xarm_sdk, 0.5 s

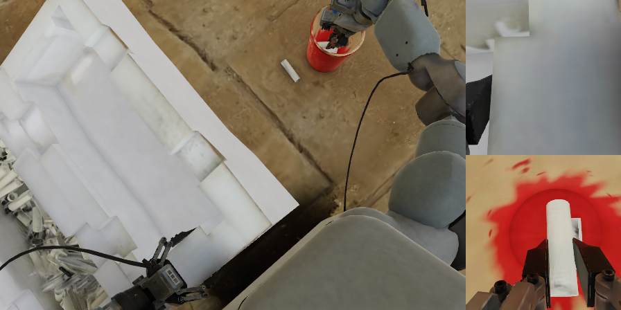R 429 -591 79, 19 13 -97, 58 -82 0, 19. L 179 54 492, -2 -92 -40, -100 3 -2, 82. Camera 143 30 1331, 16 -14 -98, -65 -76 0
right.set_servo_cartesian([428.7, -591.0, 79.0, 179.9, -13.2, 35.3])
right.set_gripper_position(161)
left.set_servo_cartesian([179.2, 54.2, 492.4, -177.0, -66.2, -94.4])
left.set_gripper_position(688)

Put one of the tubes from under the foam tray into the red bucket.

right.set_servo_cartesian([430.3, -588.2, 60.8, 180.0, -10.8, 35.1])
right.set_gripper_position(300)
left.set_servo_cartesian([179.3, 54.2, 492.4, -176.9, -66.2, -94.4])
left.set_gripper_position(597)
